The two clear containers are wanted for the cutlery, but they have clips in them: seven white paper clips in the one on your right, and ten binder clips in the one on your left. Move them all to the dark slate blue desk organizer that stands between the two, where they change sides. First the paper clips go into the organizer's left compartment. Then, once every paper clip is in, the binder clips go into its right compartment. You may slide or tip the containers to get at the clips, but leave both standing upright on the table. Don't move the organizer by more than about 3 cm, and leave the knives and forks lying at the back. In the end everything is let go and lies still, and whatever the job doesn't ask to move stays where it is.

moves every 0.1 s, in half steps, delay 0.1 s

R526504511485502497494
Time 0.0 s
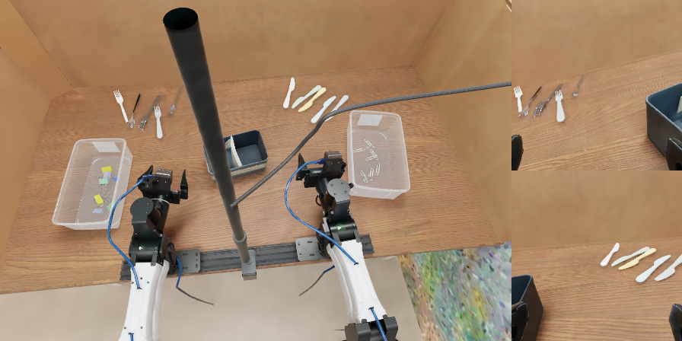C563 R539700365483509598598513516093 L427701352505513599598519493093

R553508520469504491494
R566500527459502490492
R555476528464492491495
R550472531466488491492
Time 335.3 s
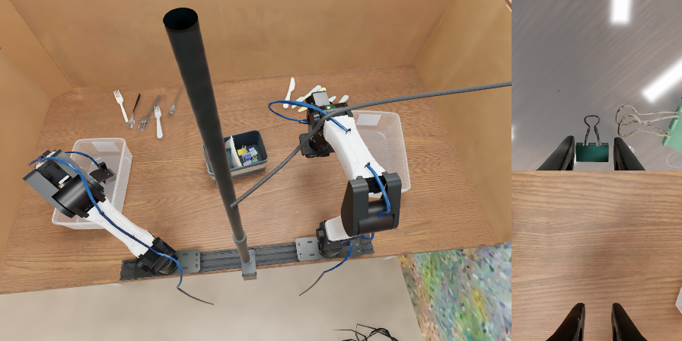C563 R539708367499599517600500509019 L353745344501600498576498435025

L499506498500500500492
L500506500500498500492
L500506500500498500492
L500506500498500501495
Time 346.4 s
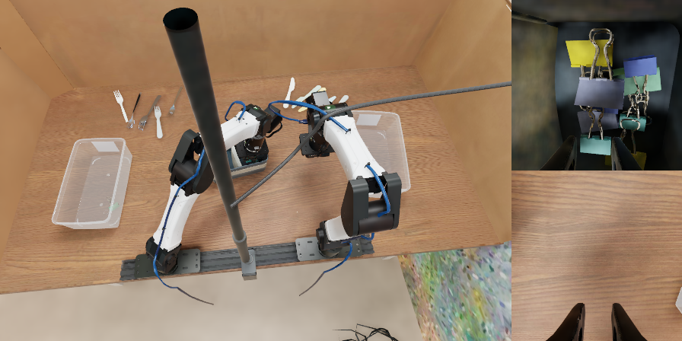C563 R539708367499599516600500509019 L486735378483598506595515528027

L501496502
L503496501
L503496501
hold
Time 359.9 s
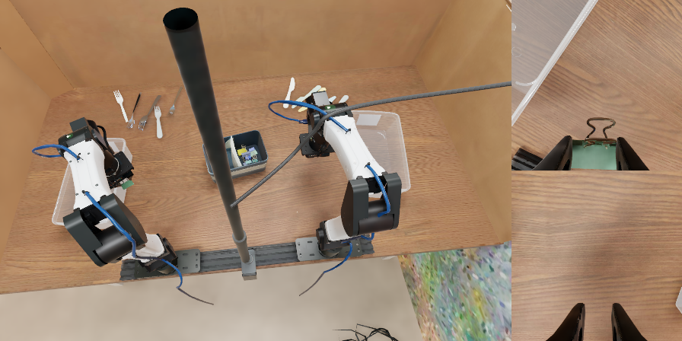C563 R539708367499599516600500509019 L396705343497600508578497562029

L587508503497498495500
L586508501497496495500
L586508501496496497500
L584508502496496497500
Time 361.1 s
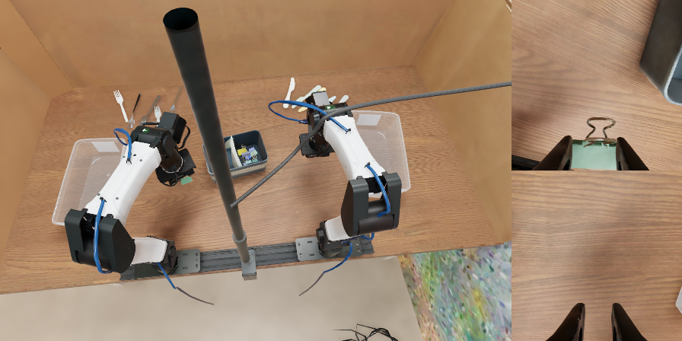C563 R539708367499599516600500509019 L441706346505599510588491547029

L578498530502496504500
L577500532502496504500
L577500537504496503500
L577502537504498503500
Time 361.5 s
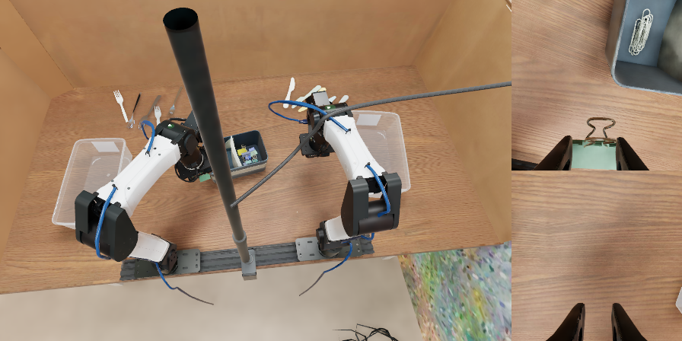C563 R539708367499599516600500509019 L455706349506599511590490543029

L578502538504498503500
L578502543504500503500
L577504546505500504500
L574506552505500504500
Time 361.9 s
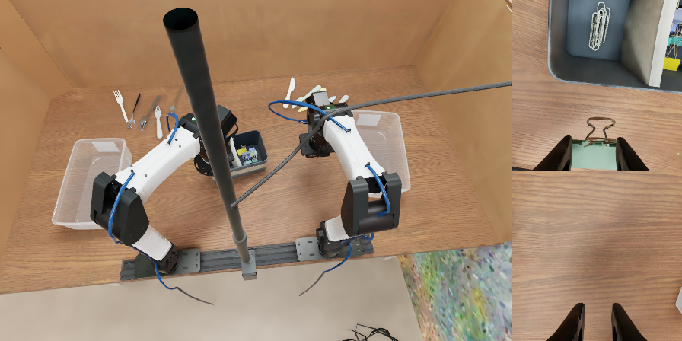C563 R539708367499599516600500509019 L468706354508599511592488539029

L572506557504500503500
L561508570504502503500
L553510576504504503500
L542514582502506504500
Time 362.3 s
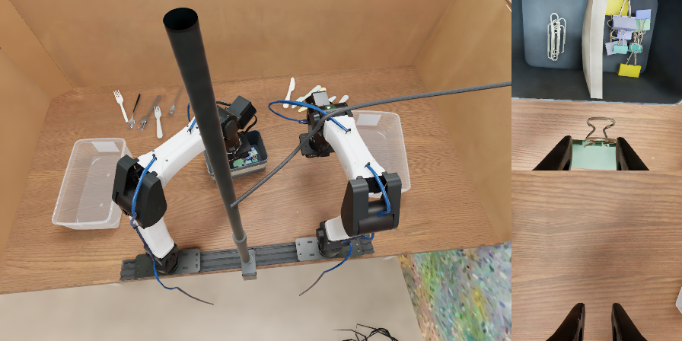C563 R539708367499599516600500509019 L480706363510599513592486536029

L534518584502508504500
L529520582500510504500
L521536579498508505500
L517552577498506505500
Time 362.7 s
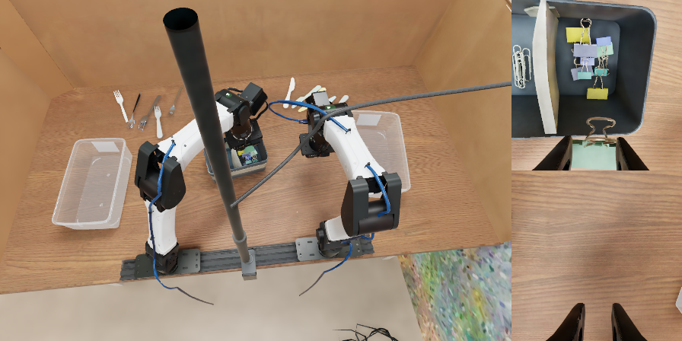C563 R539708367499599516600500509019 L488706375511598516594484531029

L510576555496504505500
L504590538
L498570521
L488578504492500506500
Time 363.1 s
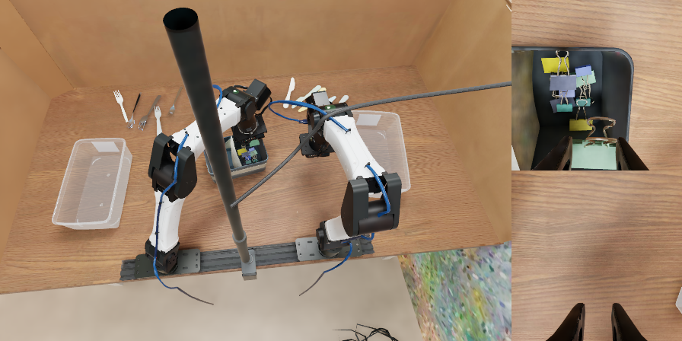C563 R539708367499599516600500509019 L491714384512598517595483528029

L487584500493498508500
L483588498491498509500
L483580498491498509500
L485572497490498507500
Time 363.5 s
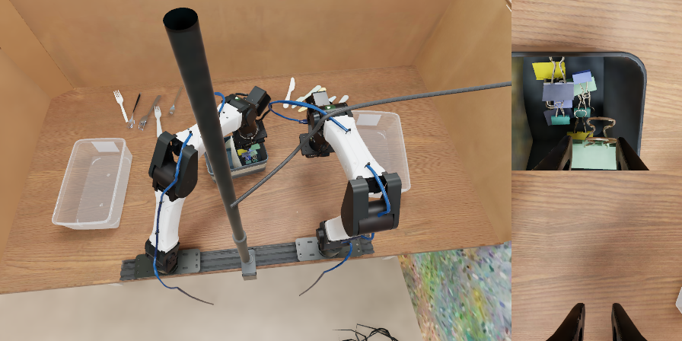C563 R539708367499599516600500509019 L491721385513598518595482527029

L485568497490498507500
L485562497490498507500
L483560498490496507500
L483558498492496506500
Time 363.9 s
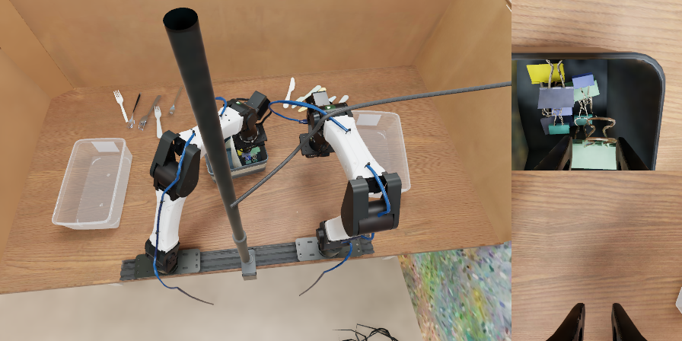C563 R539708367499599516600500509019 L491726385513598518595483527029

L483558498493496508500
L483558498491496509500
L483552498490496507500
L485548497492498506500
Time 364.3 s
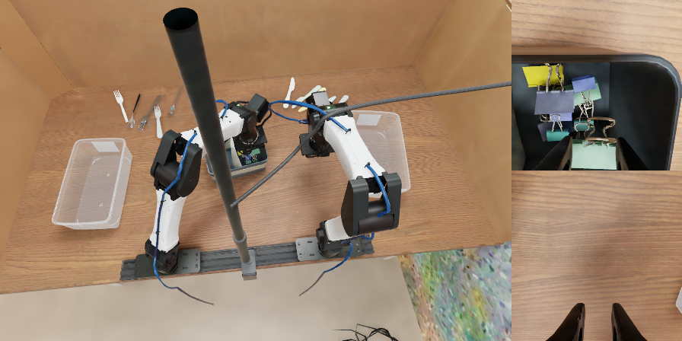C563 R539708367499599516600500509019 L491728385513598517595483527029

L485542497492498506500
L483540498492496506500
L483538498492496506500
L483538498493496508500
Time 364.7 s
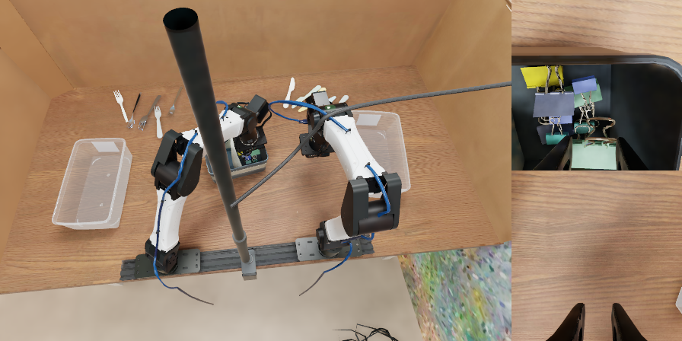C563 R539708367499599516600500509019 L491730385513598517595483527029

L487532497492498506500
L492520497496498505500
L496508500
hold
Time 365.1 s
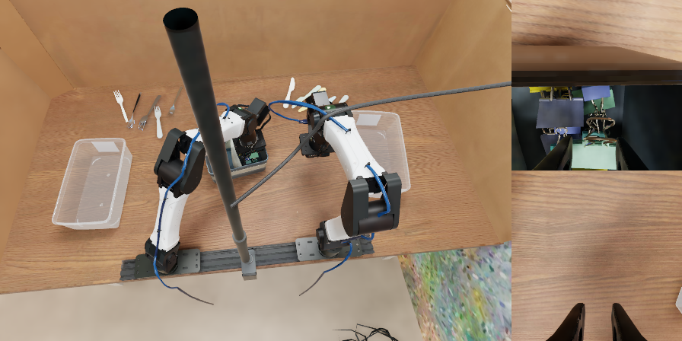C563 R539708367499599516600500509019 L490734384510599514595486528029

hold
L498498501501500502514
L498498501501500502512
L498498501500500500506
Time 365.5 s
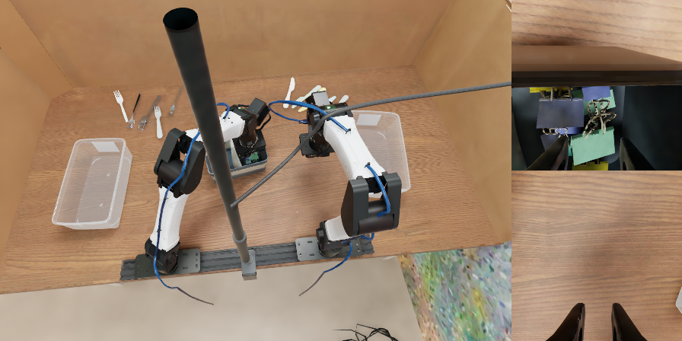C563 R539708367499599516600500509019 L490734384510599514595486528038

hold
hold
hold
L498454501
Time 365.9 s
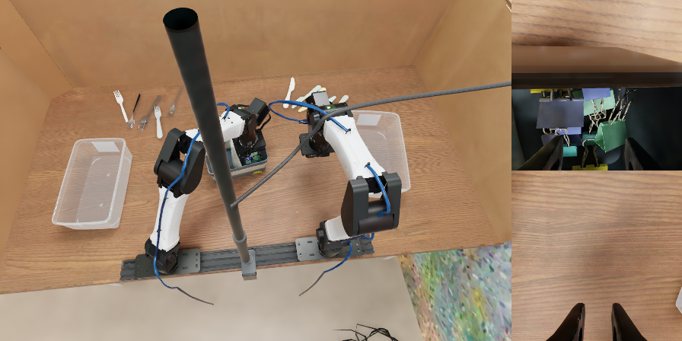C563 R539708367499599516600500509019 L490734384510599514595486528041

L498410501
L507382514507500496500
L515372526515500490500
L494384514514500493500
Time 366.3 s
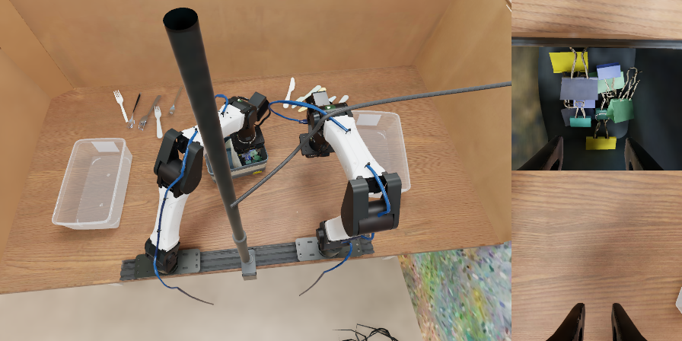C563 R539708367499599516600500509019 L488726382506599508595492529041

L474390502514502493500
L453402495514504493500
L440412488517506494500
L428438474513510498500
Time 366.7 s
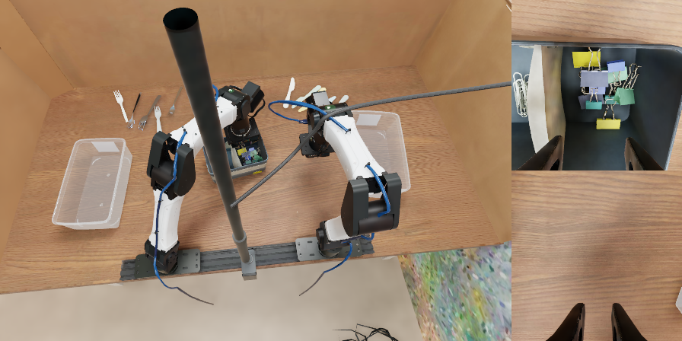C563 R539708367499599516600500509019 L482715381506599510595491530041

L424462470509512500500
L425472473509512500500
L425472471509514500500
L426470470510514502500
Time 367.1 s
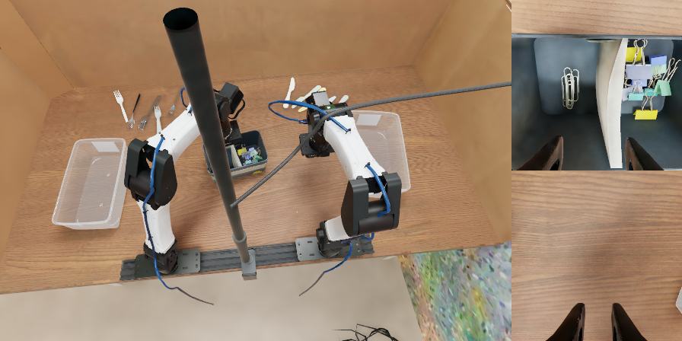C563 R539708367499599516600500509019 L468712376505599509596493528041

L427468472512514501500
L428472474512514501500
L425474473510514502500
L425476473510516502500
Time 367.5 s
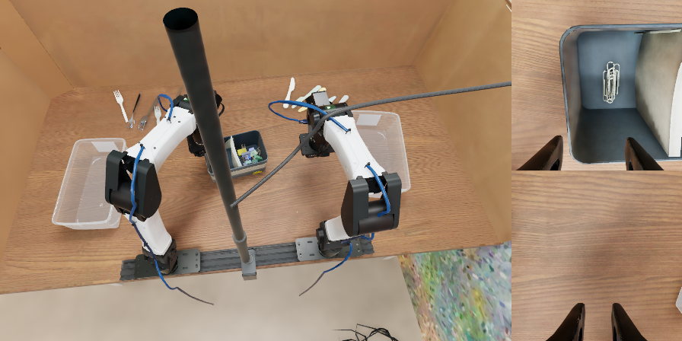C563 R539708367499599516600500509019 L455711370503599510597494525041

L425476473510516502500
L427478472510516502500
L430478473510516502500
L429480471510518502500
